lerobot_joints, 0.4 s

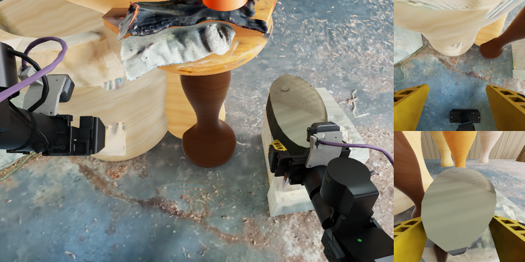R joints 15 57 25 18 9 2, 341 -165 215, 96 10 -24, 11 -99 0, 92. L joints 13 77 99 -82 6 11, 280 279 322, 49 0 -87, 1 -100 0, 93. Camera 12 8 721, 58 8 -81, 5 -100 -7
{"right_j1.pos": 15.0, "right_j2.pos": 57.1, "right_j3.pos": 25.4, "right_j4.pos": 17.6, "right_j5.pos": 8.7, "right_j6.pos": 2.3, "right_grip.pos": 99, "left_j1.pos": 13.2, "left_j2.pos": 77.5, "left_j3.pos": 98.7, "left_j4.pos": -82.5, "left_j5.pos": 6.4, "left_j6.pos": 11.3, "left_grip.pos": 100}

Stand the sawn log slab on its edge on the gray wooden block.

{"right_j1.pos": 16.1, "right_j2.pos": 56.4, "right_j3.pos": 25.7, "right_j4.pos": 19.7, "right_j5.pos": 4.7, "right_j6.pos": 1.1, "right_grip.pos": 55, "left_j1.pos": 13.2, "left_j2.pos": 77.5, "left_j3.pos": 98.7, "left_j4.pos": -82.5, "left_j5.pos": 6.4, "left_j6.pos": 11.3, "left_grip.pos": 100}
